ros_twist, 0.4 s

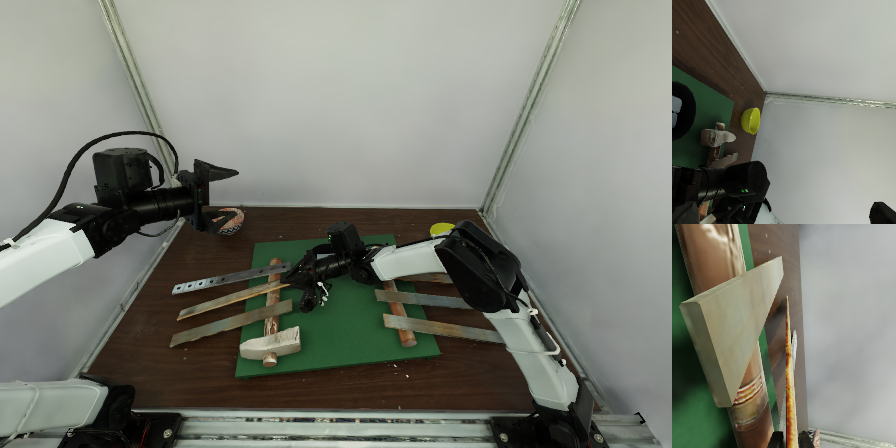R 302 129 95, -13 94 -31, 6 32 95, 5. L 341 226 328, 68 -69 -25, 18 -18 97, 88. Camera -167 7 665, 77 0 -63, 1 -100 1

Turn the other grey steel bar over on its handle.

right_twist: {linear: {x: 0.000, y: 0.000, z: 0.002}, angular: {x: -0.26, y: 1.55, z: -0.45}}
right_gripper: {position: 0.000}
left_twist: {linear: {x: 0.000, y: 0.000, z: 0.000}, angular: {x: 0.00, y: 0.00, z: 0.00}}
left_gripper: {position: 0.088}
